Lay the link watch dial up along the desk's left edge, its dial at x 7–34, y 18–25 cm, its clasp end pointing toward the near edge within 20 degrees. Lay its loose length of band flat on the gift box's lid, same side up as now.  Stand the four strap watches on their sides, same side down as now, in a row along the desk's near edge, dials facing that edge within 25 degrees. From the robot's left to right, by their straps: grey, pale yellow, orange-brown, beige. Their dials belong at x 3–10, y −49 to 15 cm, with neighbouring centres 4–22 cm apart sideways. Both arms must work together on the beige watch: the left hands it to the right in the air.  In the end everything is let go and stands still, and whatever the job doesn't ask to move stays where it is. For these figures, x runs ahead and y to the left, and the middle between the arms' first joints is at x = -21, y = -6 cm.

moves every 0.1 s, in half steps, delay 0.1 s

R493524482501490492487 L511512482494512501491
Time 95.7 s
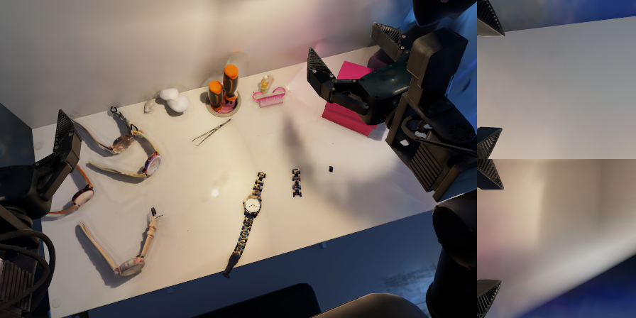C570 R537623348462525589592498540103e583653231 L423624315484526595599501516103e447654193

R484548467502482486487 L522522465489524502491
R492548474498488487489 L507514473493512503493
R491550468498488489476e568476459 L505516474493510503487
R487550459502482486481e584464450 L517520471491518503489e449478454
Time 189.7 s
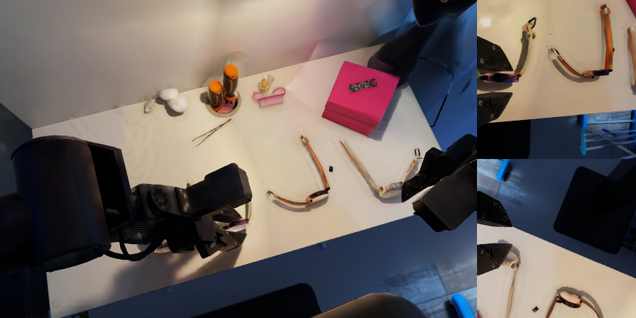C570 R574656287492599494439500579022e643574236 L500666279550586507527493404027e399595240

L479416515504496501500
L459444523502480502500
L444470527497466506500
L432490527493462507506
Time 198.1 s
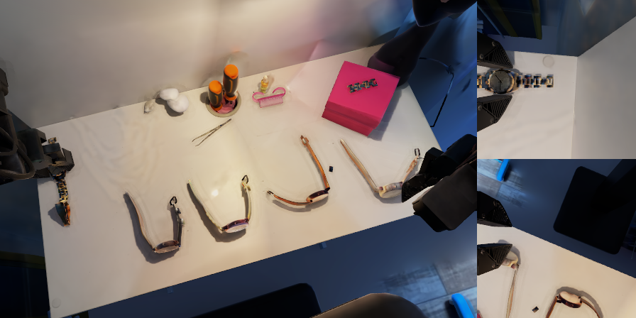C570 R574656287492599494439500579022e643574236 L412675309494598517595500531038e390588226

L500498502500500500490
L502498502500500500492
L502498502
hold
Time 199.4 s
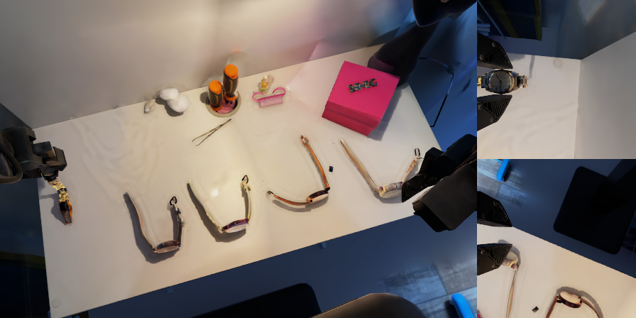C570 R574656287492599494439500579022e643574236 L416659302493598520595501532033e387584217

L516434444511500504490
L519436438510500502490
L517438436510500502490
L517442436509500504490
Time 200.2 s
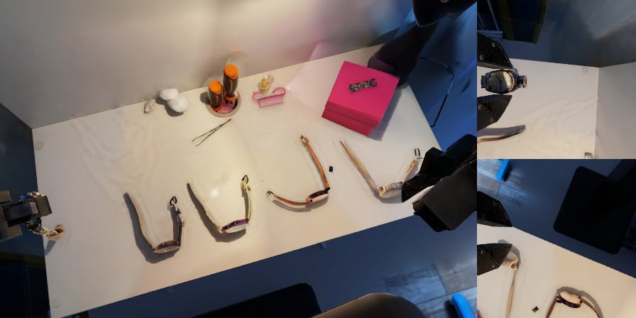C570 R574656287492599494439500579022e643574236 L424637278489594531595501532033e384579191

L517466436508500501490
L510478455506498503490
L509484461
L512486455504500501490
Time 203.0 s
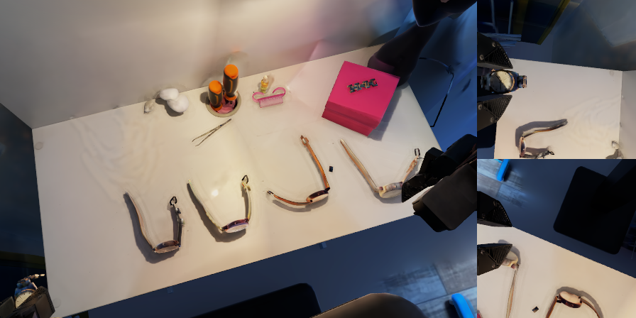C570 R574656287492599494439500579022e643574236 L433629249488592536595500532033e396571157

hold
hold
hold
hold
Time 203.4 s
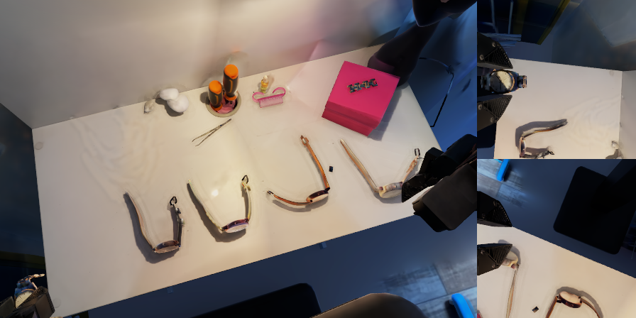C570 R574656287492599494439500579022e643574236 L433629249488592536595500532033e396570157

L500520498
L501540496
L505552493
L505552495
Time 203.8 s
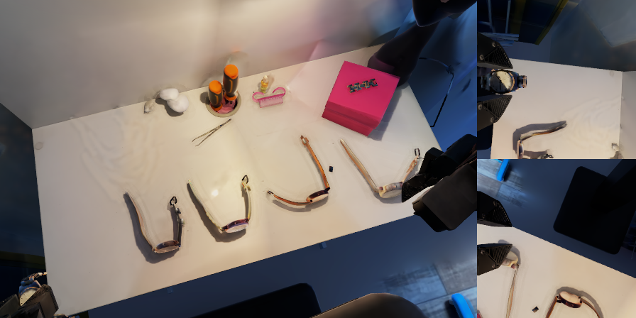C570 R574656287492599494439500579022e643574236 L432635250487592538595501532033e396570157

L500538514
L494524535500500500490e474500544
L487514550e470504554
L489510549502502500490
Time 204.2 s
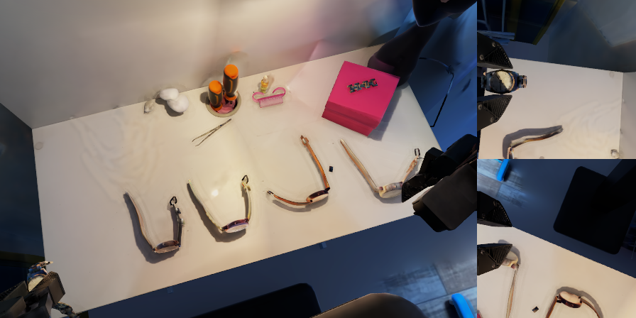C570 R574656287492599494439500579022e643574236 L431640255486591538595501533033e393571162

L484510554
L486512554504500501490
L486518558506500501490
L485524560508502501490
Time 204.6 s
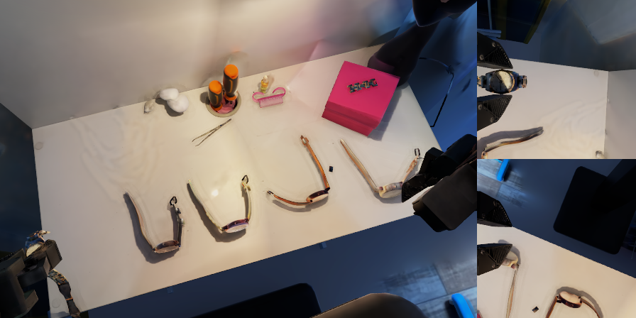C570 R574656287492599494439500579022e643574236 L427642267485590541595501533033e388574172

L485530560510502502490
L486534558510500502490
L494526533
L494528533504502501490
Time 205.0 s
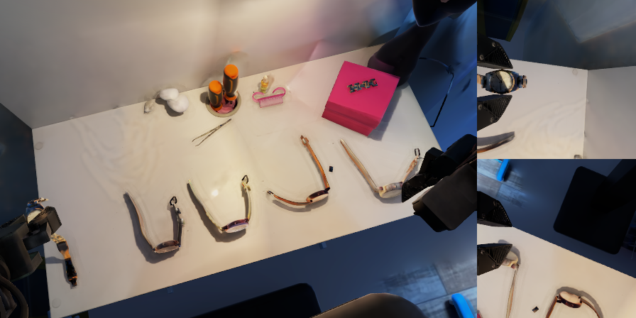C570 R574656287492599494439500579022e643574236 L423647279483586548595501532033e386578180

L487532550509502504490
L494528533
L496528534506500501490
L487530552510500502490
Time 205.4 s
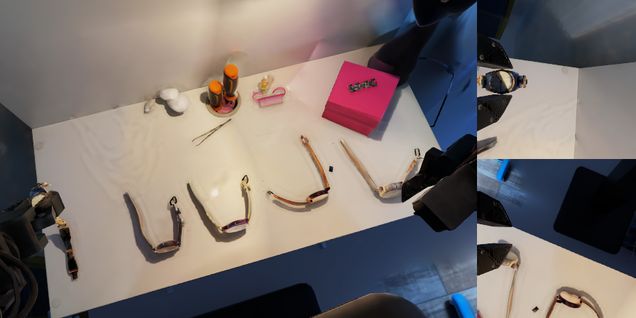C570 R574656287492599494439500579022e643574236 L420651288481583553595501532033e385581185

L494528533
L492528535506500501490
L487532552511500504490
L495528530
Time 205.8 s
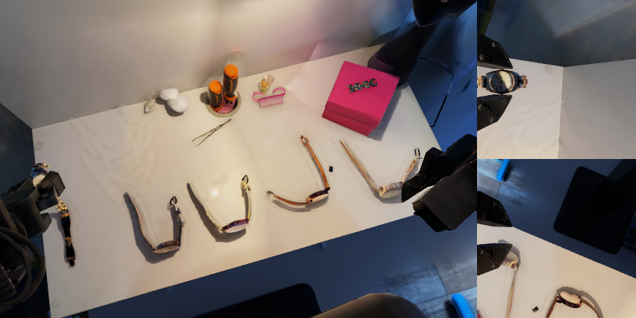C570 R574656287492599494439500579022e643574236 L416656298479578559595501532033e384585190

L497526528504502501490
L490526545510502502490
L487534550510500502490
L489536549509500504490
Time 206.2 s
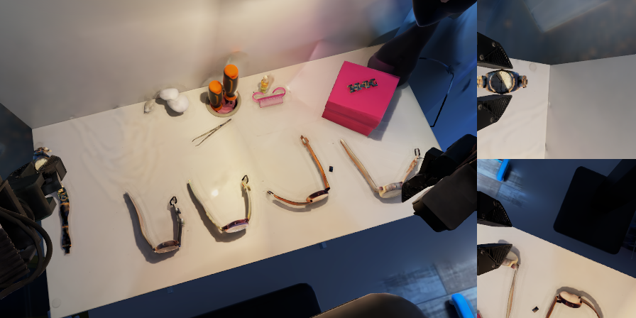C570 R574656287492599494439500579022e643574236 L413662308478573565595500532033e385590196

L489536549509500504490
L492534543508500501490
L495522526
L504520499492502497490e503516505
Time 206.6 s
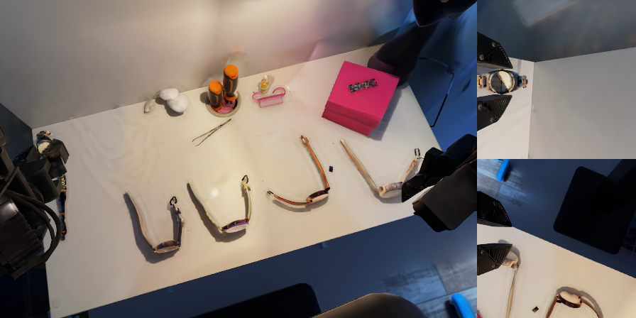C570 R574656287492599494439500579022e643574236 L410666316476568569595501533033e385594201

L511522484485502493490e502510502
L512520480475500490490
L509514481467500490490
L503498492471500491490
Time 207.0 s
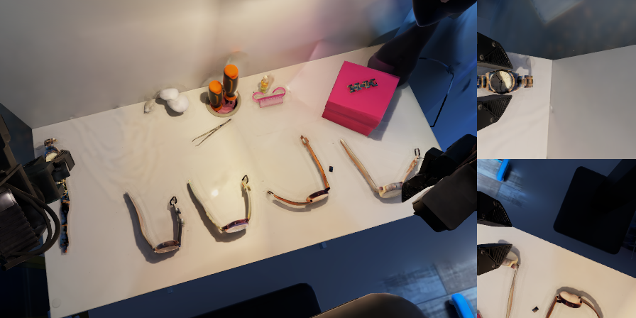C570 R574656287492599494439500579022e643574236 L412672312481580557595500532033e386596203

L505494497475500492490
L502494500483500495490
L504498503479500492490
L505504497470500488490
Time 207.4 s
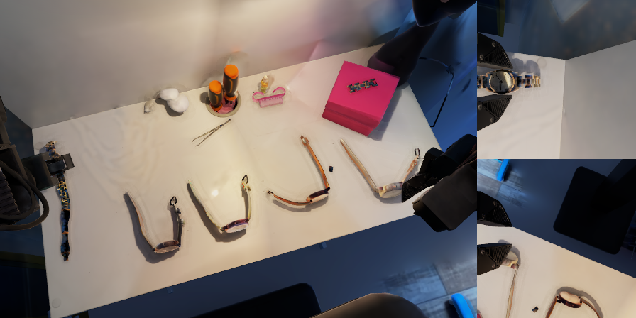C570 R574656287492599494439500579022e643574236 L413673309486590541595501532033e387595210

L503502505470500488490
L505504505469500490490
L505502505483500495516
L505496509496500499516
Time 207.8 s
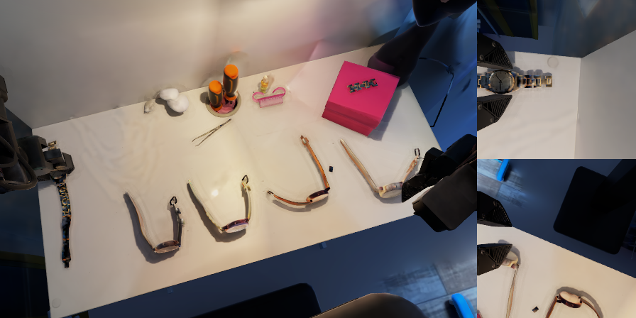C570 R574656287492599494439500579022e643574236 L413674308493598520595500532034e389596221

L502498502498500500513
L502500500500500500505
hold
hold
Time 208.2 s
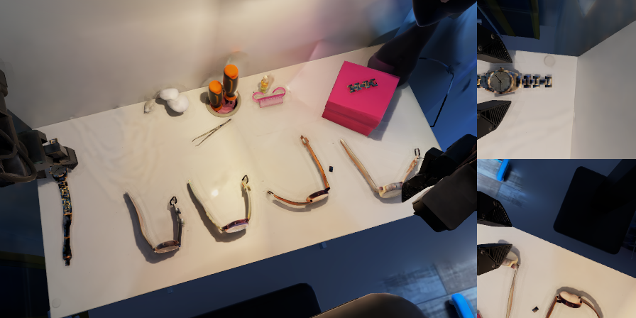C570 R574656287492599494439500579022e643574236 L413674308493598519595500532048e390596223

hold
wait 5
L500476500
L500452500
L497420504
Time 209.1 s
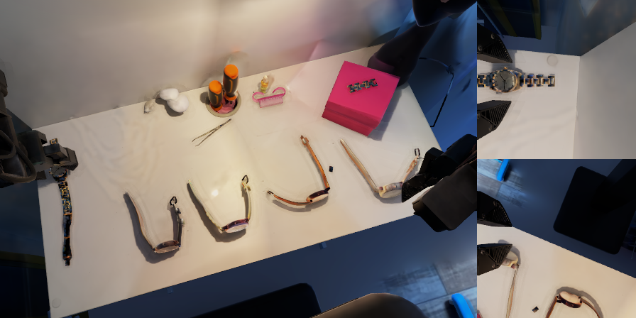C570 R574656287492599494439500579022e643574236 L414672307493598518595500532048e390595223

L497400506
L496408509
L496424509
L499458506
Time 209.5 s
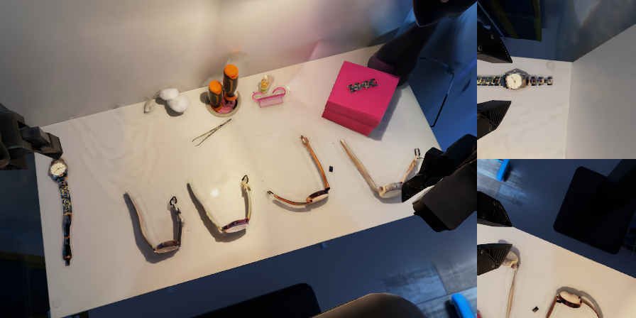C570 R574656287492599494439500579022e643574236 L414655307493598518595500532048e389590223

L499482506e500484502
L500496502e500488502
L498496502
L500496502
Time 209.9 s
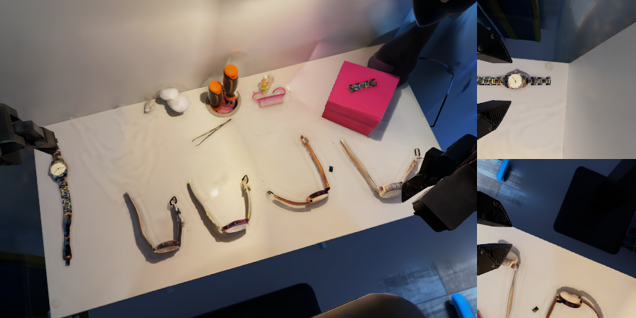C570 R574656287492599494439500579022e643574236 L414652308493598519595500532048e389588223

hold
hold
hold
hold
